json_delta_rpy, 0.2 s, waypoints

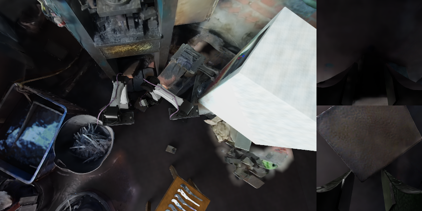R 169 31 77, -6 62 -78, 94 31 17, 46. L 171 170 33, 22 -4 -97, 97 -6 22, 45. Camera -92 -2 1323, 18 -6 -98, -10 -99 4

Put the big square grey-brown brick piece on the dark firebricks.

{"right": {"position": {"x": 0.5, "y": 7.9, "z": -3.1}, "rotation": {"roll": 0.8, "pitch": -0.7, "yaw": -0.3}, "grip": 0.51}, "left": {"position": {"x": 1.8, "y": -10.6, "z": -4.8}, "rotation": {"roll": -3.0, "pitch": -0.7, "yaw": 0.7}, "grip": 0.52}}
